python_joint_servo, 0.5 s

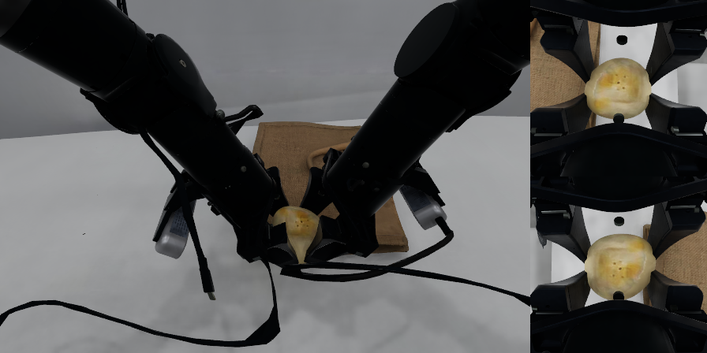R joints 31 105 -48 49 29 85, 231 -37 127, 0 46 -89, 100 -2 -1, 61. L joints -41 109 -53 -47 28 -92, 232 -1 124, 0 -46 -89, -100 -2 1, 64. Camera 19 8 393, 77 3 -63, -1 -100 -5
right.servo_j([0.541, 1.833, -0.837, 0.847, 0.506, 1.490])
right.gripper.move(0.061)
left.servo_j([-0.717, 1.909, -0.929, -0.816, 0.495, -1.611])
left.gripper.move(0.064)

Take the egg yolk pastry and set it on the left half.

right.servo_j([0.541, 1.833, -0.837, 0.847, 0.504, 1.490])
right.gripper.move(0.095)
left.servo_j([-0.717, 1.910, -0.929, -0.816, 0.495, -1.607])
left.gripper.move(0.057)
